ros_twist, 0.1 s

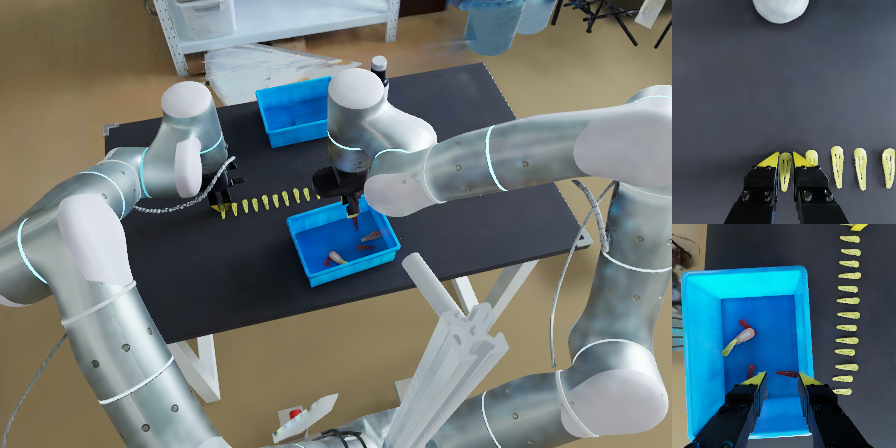R 538 -50 100, 0 1 -100, 100 4 0, 34. L 679 248 13, 0 0 -100, -4 -100 0, 12. Camera -108 146 1091, 52 -13 -85, -25 -97 0

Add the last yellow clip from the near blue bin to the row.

right_twist: {linear: {x: -0.209, y: 0.081, z: 0.000}, angular: {x: 0.00, y: 0.01, z: -1.73}}
right_gripper: {position: 0.034}
left_twist: {linear: {x: 0.000, y: 0.000, z: 0.000}, angular: {x: 0.00, y: 0.00, z: 0.00}}
left_gripper: {position: 0.007}
